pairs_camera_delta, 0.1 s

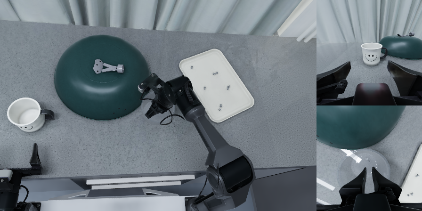R 4 -2 873, -22 20 95, 71 -63 30, 14. L -426 128 729, -9 -87 49, 98 0 19, 100. Camera 847, 16 -40 -90

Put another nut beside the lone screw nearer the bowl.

R: position x=-5 y=+2 z=+17 rotation rx=-1.5 ry=-1.1 rz=-1.5 grip=+1 | L: position x=+0 y=+0 z=+0
